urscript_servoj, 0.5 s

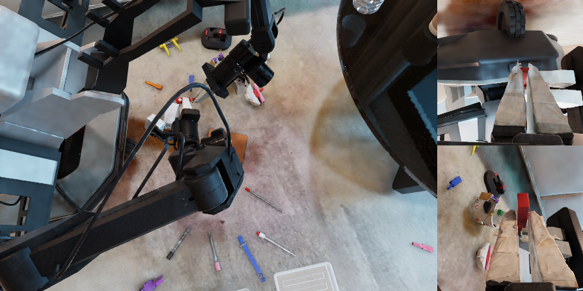R joints 38 130 -56 -53 44 -139, 202 81 243, -14 97 -22, 31 25 92, 9. L joints -25 125 -107 59 -18 -33, 238 105 232, -70 -37 -61, 38 -92 13, 7. Camera 298 -308 987, 0 33 -94, 100 0 0
servoj([0.6588, 2.2643, -0.9722, -0.9275, 0.7727, -2.4306]) # right
rq_move(233) # right
servoj([-0.4304, 2.1817, -1.8718, 1.0368, -0.3136, -0.5841]) # left
rq_move(237) # left

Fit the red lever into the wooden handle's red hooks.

servoj([0.6588, 2.2642, -0.9729, -0.9220, 0.7754, -2.4371]) # right
rq_move(197) # right
servoj([-0.4303, 2.1845, -1.8730, 1.0372, -0.3194, -0.5841]) # left
rq_move(255) # left
